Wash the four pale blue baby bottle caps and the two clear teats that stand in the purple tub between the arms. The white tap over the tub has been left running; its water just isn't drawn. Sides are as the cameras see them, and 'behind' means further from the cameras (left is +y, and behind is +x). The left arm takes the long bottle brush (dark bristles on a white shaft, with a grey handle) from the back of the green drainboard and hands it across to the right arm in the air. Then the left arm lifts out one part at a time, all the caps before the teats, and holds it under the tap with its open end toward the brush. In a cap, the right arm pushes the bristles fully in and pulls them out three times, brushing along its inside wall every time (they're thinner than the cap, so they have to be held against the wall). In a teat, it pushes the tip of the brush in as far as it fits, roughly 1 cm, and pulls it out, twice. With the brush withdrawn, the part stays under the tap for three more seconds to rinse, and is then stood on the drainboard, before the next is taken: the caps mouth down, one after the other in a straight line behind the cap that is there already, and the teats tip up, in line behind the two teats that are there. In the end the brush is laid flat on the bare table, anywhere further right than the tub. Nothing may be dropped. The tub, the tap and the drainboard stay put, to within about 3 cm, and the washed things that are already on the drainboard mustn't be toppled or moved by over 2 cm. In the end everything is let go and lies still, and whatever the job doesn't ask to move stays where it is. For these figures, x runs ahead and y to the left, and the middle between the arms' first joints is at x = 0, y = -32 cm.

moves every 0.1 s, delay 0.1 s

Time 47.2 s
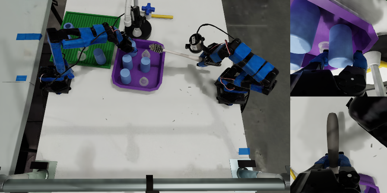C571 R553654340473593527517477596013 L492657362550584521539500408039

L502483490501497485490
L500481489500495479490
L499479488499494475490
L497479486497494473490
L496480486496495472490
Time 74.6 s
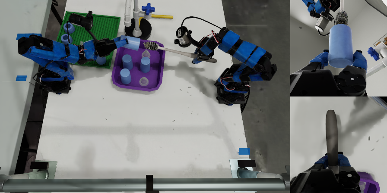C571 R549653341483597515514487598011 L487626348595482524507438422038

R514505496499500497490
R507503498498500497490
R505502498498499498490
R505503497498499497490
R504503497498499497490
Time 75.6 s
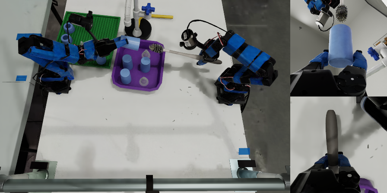C571 R552654341485598515514487598011 L487626348595482524507438422038

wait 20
L497504505502497504490
L494508510504495509490
L491511512505493515490
L488514515506492519490
L486512517506492522490
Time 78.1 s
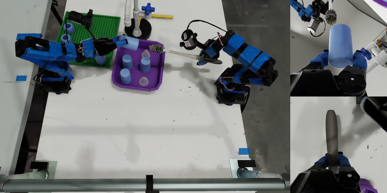C571 R553654340485598515513487598011 L485629350596496528521443421038

L484510519507492524490
L482510518506493525490
L481511518505494526490
L478515518502495530490
L476518517499496532490
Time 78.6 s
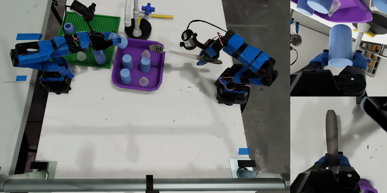C571 R553654340485598515513487598011 L476639359582541540554470422038

L475518516497498531490
L473518514495499532490
L476517510493500527490
L479518507492500522490
L485519502494501514490
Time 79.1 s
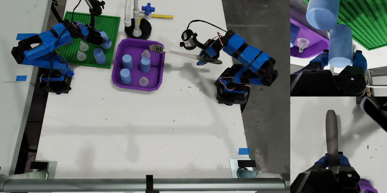C571 R553654340485598515513487598011 L464649366547580536565496424038

L491519499496501508490
L495517499498501504490
L497515499
L498511499
L497509499
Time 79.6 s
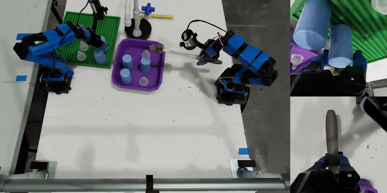C571 R553654340485598515513487598011 L461656366539586533565499424038

L498505499500501502515
L498503500500501501515
L498503500500500501513
L498503499
L498503499
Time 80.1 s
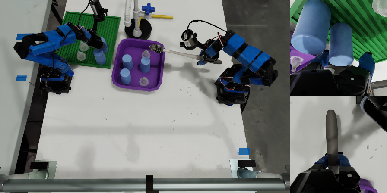C571 R553654340485598515513487598011 L461657366539586533565499424052

L498502500
L498501500
hold
hold
hold
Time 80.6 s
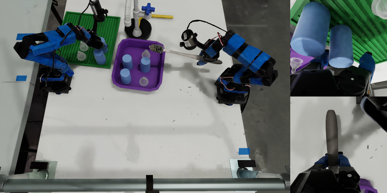C571 R553654340485598515513487598011 L460658366539586532565500424052

hold
R496501496501498502490 L503492497501503499500
R492501492502496504490 L506485494502505498500
R490503482502490504490 L503479494501504498500
R487504475502485505490 L501474496
R485507472499483503490 L508479494499504499500
R484509472498483500490 L514485491497506501500
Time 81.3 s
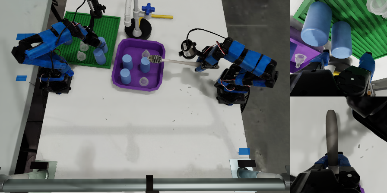C571 R549655333479597514501486599011 L460651364538587531563500422052

R488508478498487499490 L528491487496510502500
R493506484498491499490 L540495485496514503500
R496503491499496500490 L545499482496515503500
R498502495 L547502481497514502500
R498501497 L547503477499514501500
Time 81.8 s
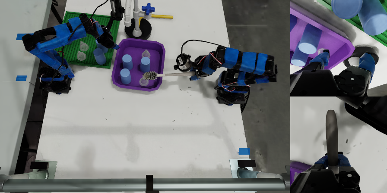C571 R545657326476597509486488598011 L477648357539590518544498410052

R499501497 L546503474500515499500
R499501497 L543501471502517494500
R498500497 L541499469504518491500
R499501499 L530498476503514492500
L518498484502509494500
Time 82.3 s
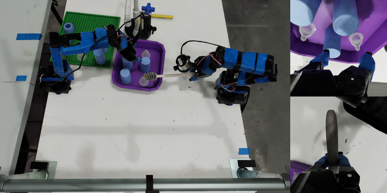C571 R544658325476597508486488598011 L498650344547588508518499402052

L509498492501504496500
L504498495
L503498497
L503498497
L502499497
L503498497
